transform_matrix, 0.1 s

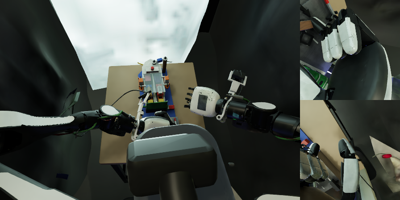R 368 -184 125, 2 -1 -100, -42 -91 0, 44, tips 42 108 67, 46 39 74, 22 75 5, 35 74 -9, 46 75 -28. L 331 -10 57, 17 -7 -98, -41 -91 0, 33, tips 39 -102 73, 39 -44 75, 22 -73 14, 35 -74 -2, 50 -73 -16. Camera 22 43 765, 51 -3 -86, -4 -100 1
right matrix: 0.907 -0.420 0.016 0.368 -0.420 -0.907 -0.007 -0.184 0.017 0.000 -1.000 0.125; gripper: 0.044; thumb: 0.042 0.108 0.067; index: 0.046 0.039 0.074; middle: 0.022 0.075 0.005; ring: 0.035 0.074 -0.009; little: 0.046 0.075 -0.028
left matrix: 0.896 -0.411 0.169 0.331 -0.404 -0.912 -0.074 -0.010 0.184 -0.002 -0.983 0.057; gripper: 0.033; thumb: 0.039 -0.102 0.073; index: 0.039 -0.044 0.075; middle: 0.022 -0.073 0.014; ring: 0.035 -0.074 -0.002; little: 0.050 -0.073 -0.016

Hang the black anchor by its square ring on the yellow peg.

right matrix: 0.907 -0.420 0.016 0.368 -0.420 -0.907 -0.007 -0.184 0.018 0.000 -1.000 0.125; gripper: 0.049; thumb: 0.042 0.107 0.067; index: 0.046 0.039 0.073
left matrix: 0.896 -0.411 0.168 0.331 -0.404 -0.912 -0.073 -0.010 0.183 -0.003 -0.983 0.057; gripper: 0.000
